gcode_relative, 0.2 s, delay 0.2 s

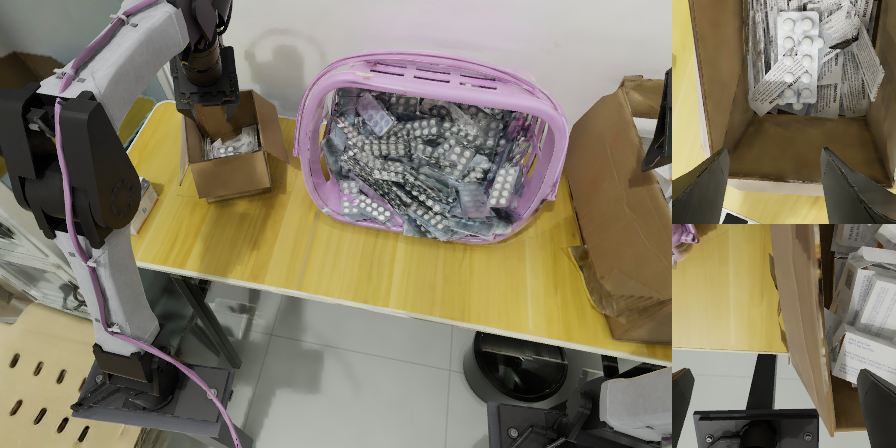R 276 -359 313, 47 -2 -88, -3 -100 0, 87. L 421 304 184, 40 25 -88, 33 -94 -11, 49. Camera -121 17 716, 54 7 -84, 12 -99 0

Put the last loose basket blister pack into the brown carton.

M2
